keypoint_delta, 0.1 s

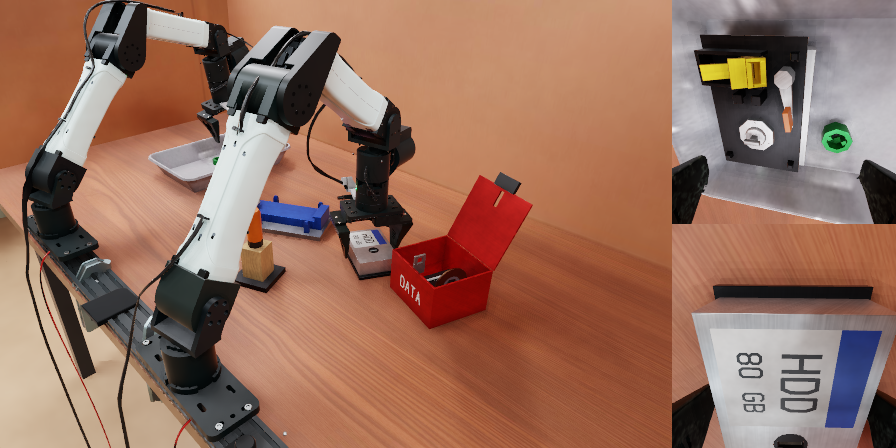R 63 495 779, 0 100 0, 97 0 25, 91. L -270 428 1239, 9 98 16, -71 18 -68, 90. Camera 521, 0 50 87, 100 0 0

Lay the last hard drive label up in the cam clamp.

R500500500504500501496500498 L492472489503505511509491515
